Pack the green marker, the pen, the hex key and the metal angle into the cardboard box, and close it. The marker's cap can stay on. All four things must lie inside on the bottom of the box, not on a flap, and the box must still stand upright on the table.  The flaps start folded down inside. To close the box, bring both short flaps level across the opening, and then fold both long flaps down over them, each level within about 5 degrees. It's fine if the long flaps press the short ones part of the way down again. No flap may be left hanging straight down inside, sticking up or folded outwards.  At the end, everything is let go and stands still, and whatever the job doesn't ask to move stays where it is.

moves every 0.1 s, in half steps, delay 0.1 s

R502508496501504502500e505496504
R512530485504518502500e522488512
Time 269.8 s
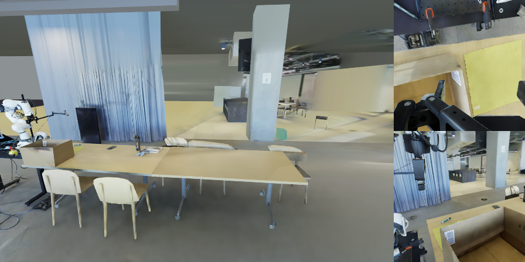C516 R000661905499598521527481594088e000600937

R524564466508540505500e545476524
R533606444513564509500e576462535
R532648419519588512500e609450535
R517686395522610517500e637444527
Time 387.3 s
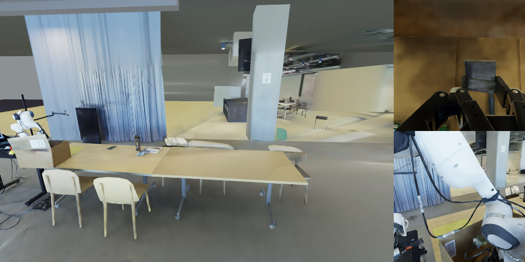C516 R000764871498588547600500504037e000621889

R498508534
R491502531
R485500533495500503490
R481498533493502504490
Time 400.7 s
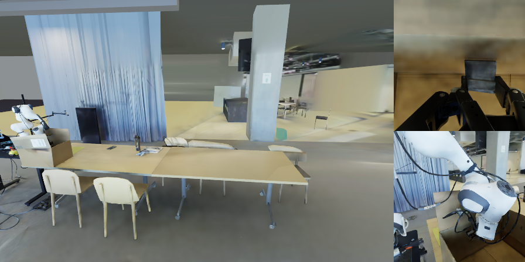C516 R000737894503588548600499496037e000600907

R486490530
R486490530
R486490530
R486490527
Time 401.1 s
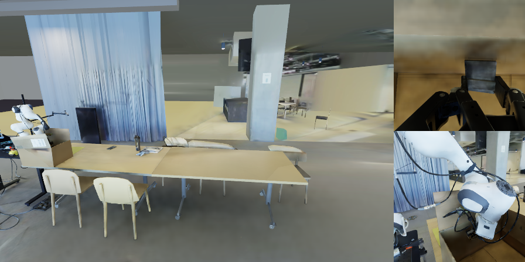C516 R000736895503588548600499495037e000600908

R488492522
R490494511
R495496503
R498498497
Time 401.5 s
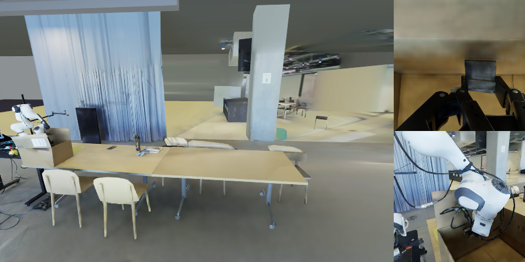C516 R000735898503588548600500494037e000598909

R500500496
R501502494
R501502494
R501502494
R501502494
R501502494
R501502494
R501502494
R501502494
R502502496
R502502496
R502502496
R502500496
R505500497
R505500497
R505500497
hold
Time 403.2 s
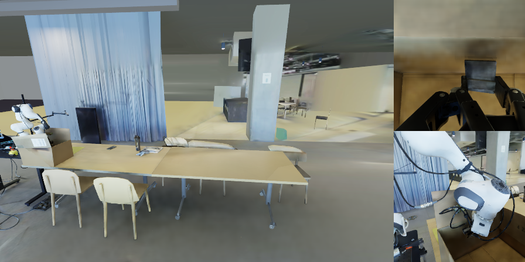C516 R000735898503588548600501493037e000598909

hold
hold
hold
hold
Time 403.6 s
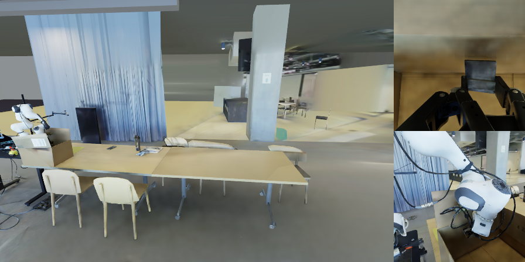C516 R000735898503588548600500494037e000599909

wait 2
R517500447504528502490
R534500396508556502490
R555510362512582504490
R570522352513594506490
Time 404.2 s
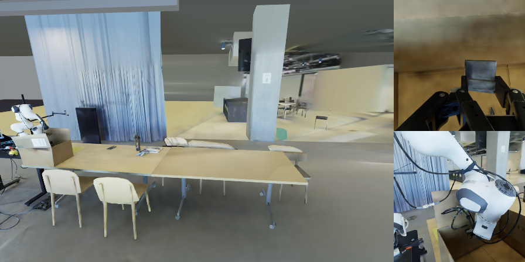C516 R000734888512586549597501475037e000600905

R589542378514598508490
R607560407513600509490
R623574440514600510490
R628582460514600510490
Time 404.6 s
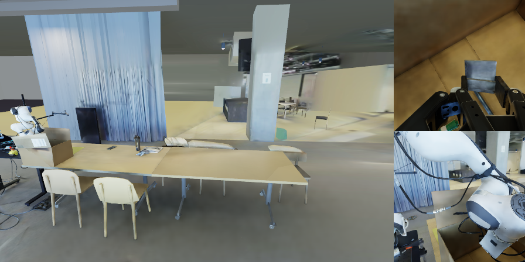C516 R000740870534583545574506433037e000607898

R632586469514600510490
R632588474514600510490
R631588472514598510490
R629588469514598510490
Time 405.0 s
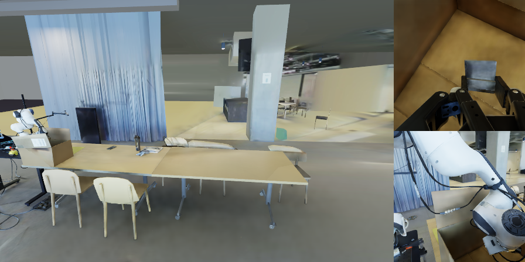C516 R000751866549581531534515407037e000616895

R619580468511586510490
R609572470507572507490
R593556475503550505490
R581542478501534502490
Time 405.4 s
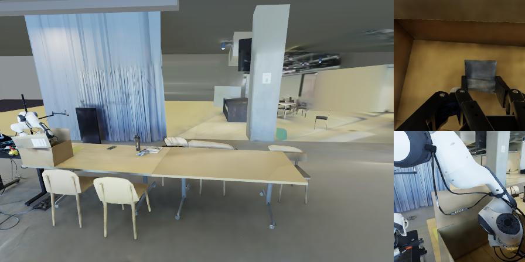C516 R015761864555582517500521402037e000628895

R565524480499522503490
R553512479497516502490
R545504481497510502490
R539502487495508503490
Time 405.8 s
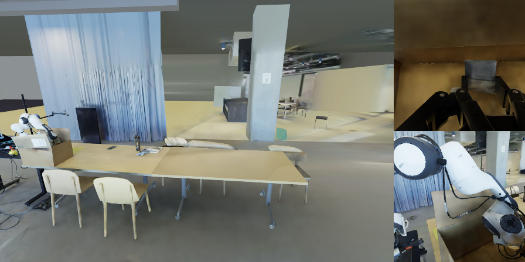C516 R023763862556581515493522403037e000634896

R535502492496506505490
R530506495498504504490
R523508500
R517506501
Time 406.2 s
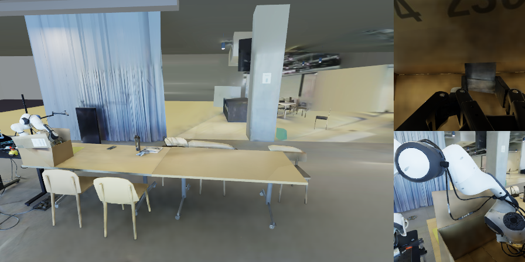C516 R026763860556582513492522403037e000637897

R514506500
R513504501
R513504501
R513504501
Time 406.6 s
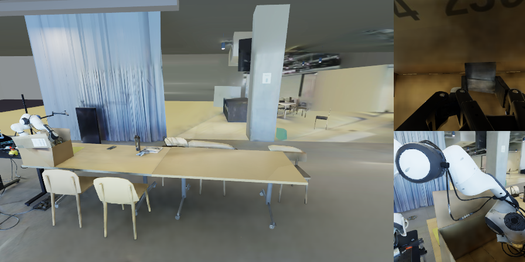C516 R027763860556582514492522403037e000637897

R511504503
R508504502
R506502501
hold
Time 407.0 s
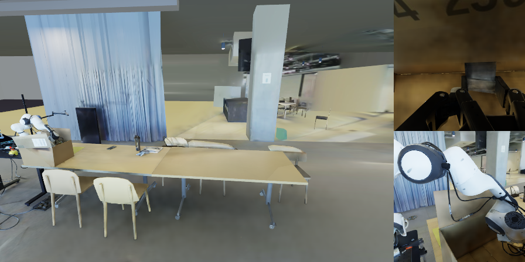C516 R028763861556582513491521403037e000638898

hold
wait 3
R499494498498502501490
R501488497
R501482497
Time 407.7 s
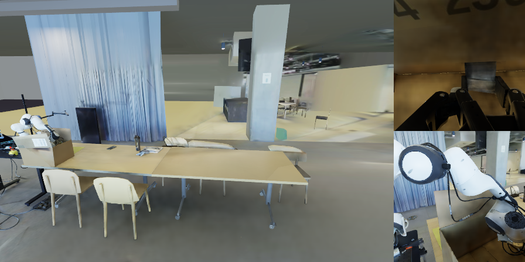C516 R029763861555582513490521403037e000638898

R501476497
R501470497
R499466498
R497464499
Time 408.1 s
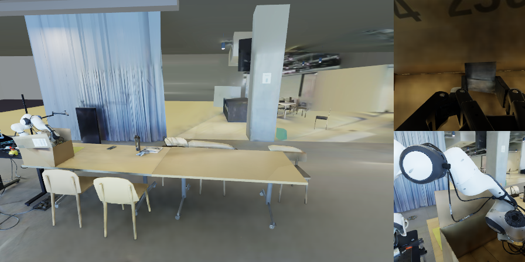C516 R029763861555583512490521403037e000638899

R494464499
R486466500
R478470502
R467472504
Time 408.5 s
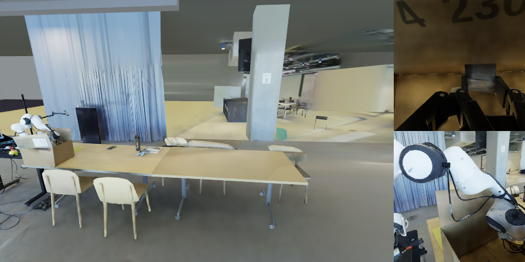C516 R030761860555582511490520403037e000638899

R457474506
R449476506
R444480509
R447492510
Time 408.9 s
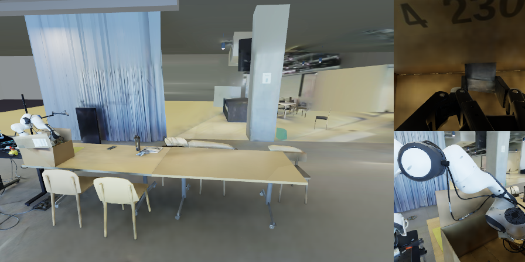C516 R029760860555583511489520403037e000636899

R450504510
R459512509
R465514508
R479510504
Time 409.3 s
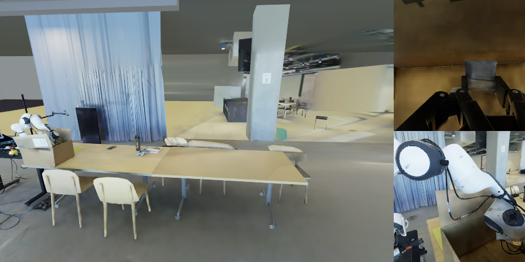C516 R026762860555583511489520403037e000636898

R489508502
R500500500
R511492498
R511492498
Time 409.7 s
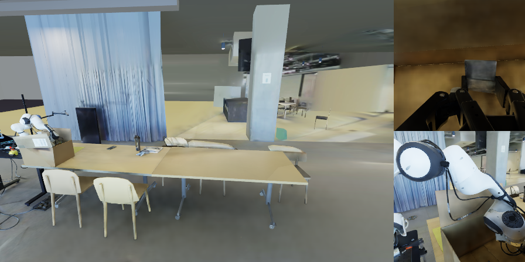C516 R026763860555583511489520403037e000636898

R504494500
hold
R491502501
R490502499
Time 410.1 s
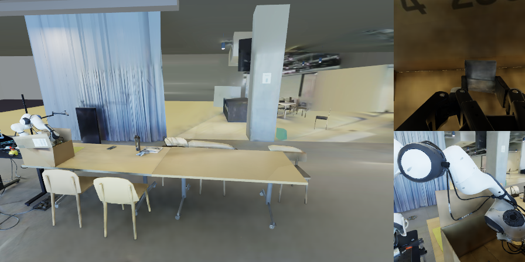C516 R028762860556582511489520403037e000637898

R488502500
R490500499
R491500501
R492498503
R492498503
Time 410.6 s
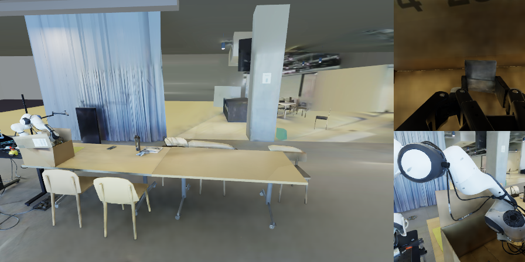C516 R028762860556582511489520403037e000637898

R493498504
R493498504
R495498503
R494496501
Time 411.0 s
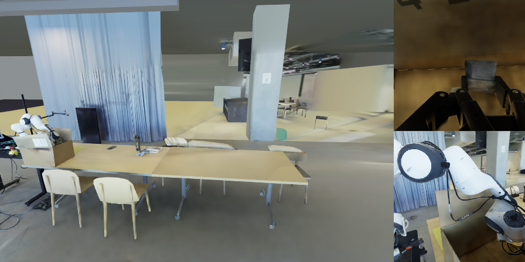C516 R027763860555583512490521403037e000637898

R494496501
R496494500
R497494502
R499494503
R499494503
R499496503
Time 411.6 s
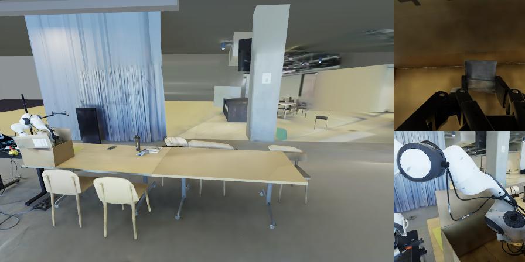C516 R027762860555583512490521403037e000637898

hold
hold
hold
hold
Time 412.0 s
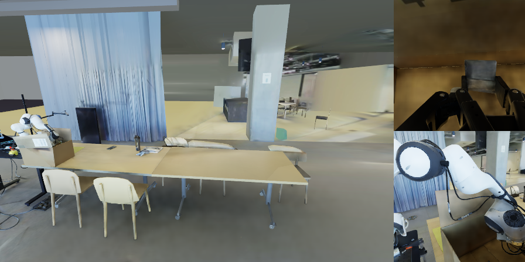C516 R027762861555583512490521403037e000636898

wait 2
R508502497499502498490
R516504495
R520504494
R525504494
R526502493
R526500493
R525498494
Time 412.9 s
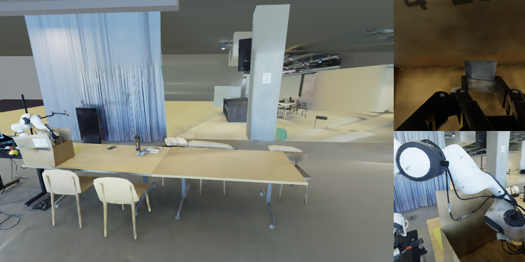C516 R027761861555582512490521403037e000636898

R523496495
R521494496
R520492497
R520490497
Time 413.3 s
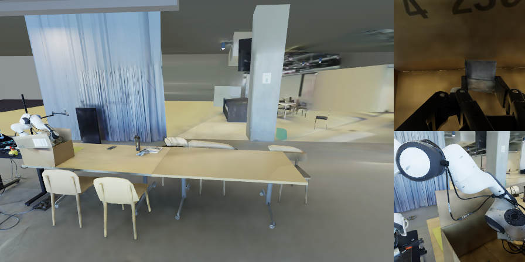C516 R028760860556582512490521403037e000636898

R518488498
R518486498
R515484498
R515484498
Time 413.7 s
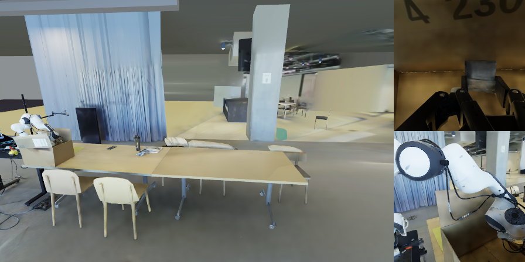C516 R029760860556582512490521403037e000636898

R515484498
R515484498
R515484498
R515484498
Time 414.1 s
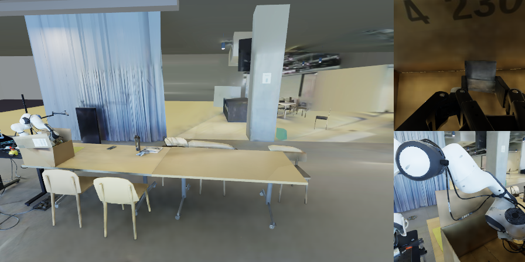C516 R029760860555583512490521403037e000636899

R515486498
R513488499
R509494499
R504500500
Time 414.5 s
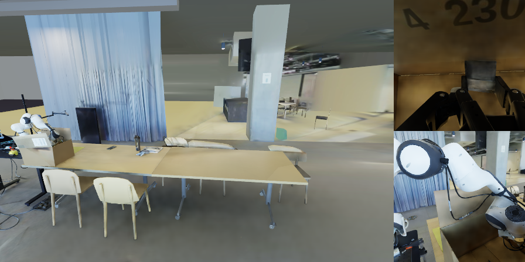C516 R030758860556582511489520403037e000635900

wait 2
R500502500
R496500500
R491500501
R487500501
R482500502
R478500502
R471498502
R464498503
R460498504
R455496504
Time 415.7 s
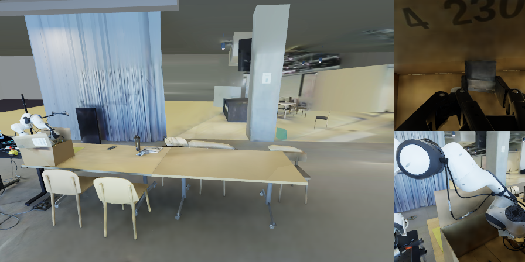C516 R029758860556582512489521403037e000635899

R460496504
R466496502
R471496502
R473496503
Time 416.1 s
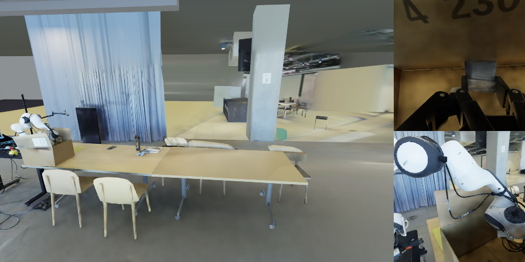C516 R027758860556582512489522403037e000634899

R475498502
R476498503
R478498502
R485496502
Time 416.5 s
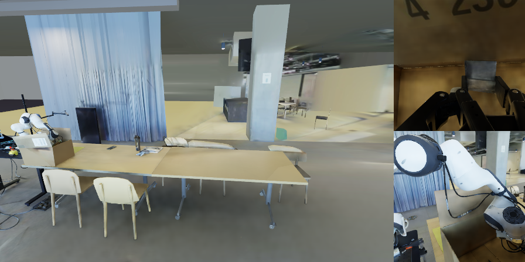C516 R025758861556582512489521403037e000632899

R493496500
hold
R504498500
R504500500
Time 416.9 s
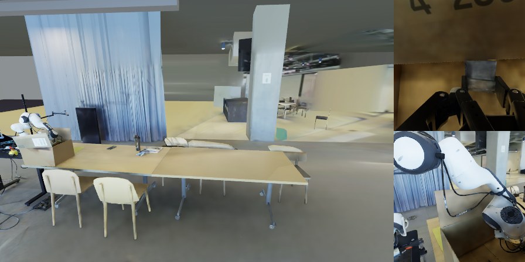C516 R024757861556582511489521403037e000631898

R504502500
R504502500
R502508499
R498514501
R496522500
R496530500
R496538498
